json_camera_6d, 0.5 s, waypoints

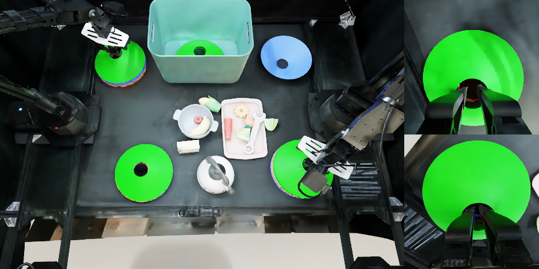R 327 98 747, -9 40 91, -79 -58 18, 5. L -311 -293 870, 3 19 98, 95 31 -9, 12. Camera 814, 1 -31 -95
{"right": {"position": [0.327, 0.098, 0.747], "rotation": [-0.605, 0.707, -0.367, -0.792, -0.583, 0.182], "gripper": 0.005}, "left": {"position": [-0.311, -0.293, 0.870], "rotation": [0.319, -0.932, 0.170, 0.947, 0.308, -0.086], "gripper": 0.012}}

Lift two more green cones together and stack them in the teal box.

{"right": {"position": [0.326, 0.094, 0.734], "rotation": [-0.609, 0.692, -0.388, -0.787, -0.589, 0.183], "gripper": 0.045}, "left": {"position": [-0.310, -0.298, 0.856], "rotation": [0.318, -0.937, 0.148, 0.947, 0.307, -0.092], "gripper": 0.045}}
